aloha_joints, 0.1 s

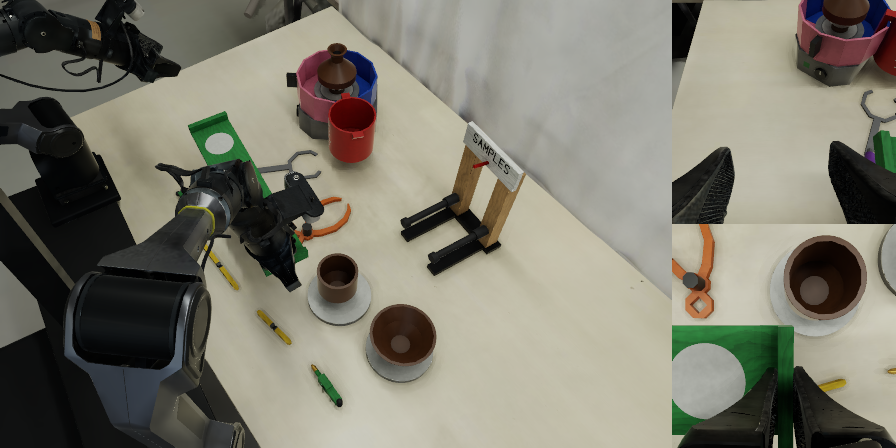R joints 55 88 -50 -18 48 68, 217 -101 136, 27 0 -96, -6 -100 -1, 9. L joints 9 36 -21 -5 31 7, 212 323 215, 74 9 -67, 11 -99 -1, 60. Camera 48 -518 870, 30 48 -82, 85 -52 1
[0.159, 0.620, -0.372, -0.082, 0.545, 0.114, 0.60, 0.959, 1.529, -0.877, -0.308, 0.845, 1.189, 0.09]

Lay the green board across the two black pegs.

[0.159, 0.620, -0.372, -0.082, 0.545, 0.114, 0.60, 0.762, 1.554, -0.958, -0.216, 0.876, 0.945, 0.00]
